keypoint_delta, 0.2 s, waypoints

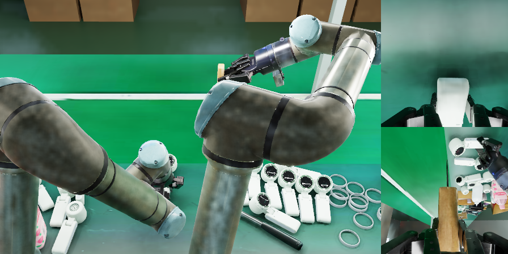R 97 582 970, -87 48 10, -12 -1 -99, 30. L -87 935 851, 3 90 44, -100 0 8, 40. Camera 962, 0 62 78, 100 0 0

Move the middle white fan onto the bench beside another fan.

R500500500496500470504500530 L485503477534500498455500506
